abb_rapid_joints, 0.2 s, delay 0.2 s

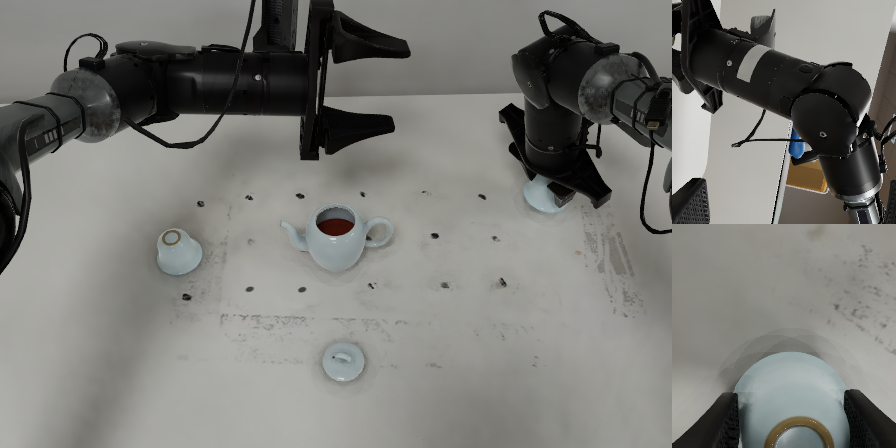R joints 12 136 -107 -20 62 83, 484 -261 49, 12 -26 -96, -87 -49 2, 45. L joints -17 130 -99 -93 67 18, 448 -44 245, 8 -99 -13, 16 -12 98, 77. Camera 9 5 636, 58 1 -81, -1 -100 -2
T_ROB_R: MoveAbsJ [11.9,135.7,-106.6,-19.8,61.5,82.7], vmax, fine, tool0;
T_ROB_R: g_MoveTo 44.9;
T_ROB_L: MoveAbsJ [-16.8,129.9,-99.3,-92.8,67.2,18.1], vmax, fine, tool0;
T_ROB_L: g_MoveTo 77.1;

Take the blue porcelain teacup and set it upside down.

T_ROB_R: MoveAbsJ [11.9,138.4,-105.3,-23.2,57.5,85.3], vmax, fine, tool0;
T_ROB_R: g_MoveTo 31.3;
T_ROB_L: MoveAbsJ [-16.8,129.9,-99.3,-92.4,67.1,18.0], vmax, fine, tool0;
T_ROB_L: g_MoveTo 78.3;
